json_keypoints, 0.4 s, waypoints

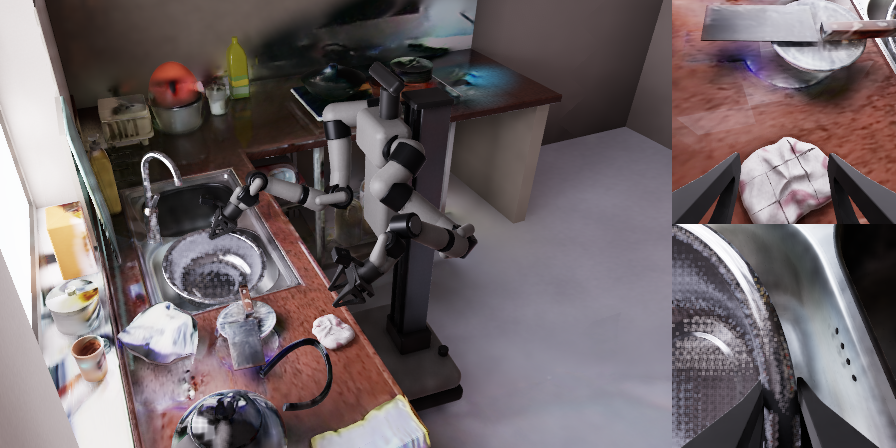R 589 -103 0, 69 0 -73, -16 -97 -16, 19. L 358 457 138, 77 -13 -62, -14 -99 3, 56. Base. Camera 720 1523 1126, -27 -78 -56, -95 32 0
{"right": {"points": [507.1, -104.0, 87.4, 592.6, -84.5, 3.2, 586.3, -122.4, -3.0]}, "left": {"points": [265.4, 472.2, 212.8, 352.8, 419.4, 139.2, 363.4, 494.8, 137.0]}, "base": [0.0, 0.0, 0.000]}

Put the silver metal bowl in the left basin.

{"right": {"points": [511.9, -84.5, 29.7, 588.8, -85.7, -62.9, 584.5, -105.2, -64.1]}, "left": {"points": [265.5, 472.2, 212.9, 352.9, 419.4, 139.2, 363.4, 494.8, 137.0]}}
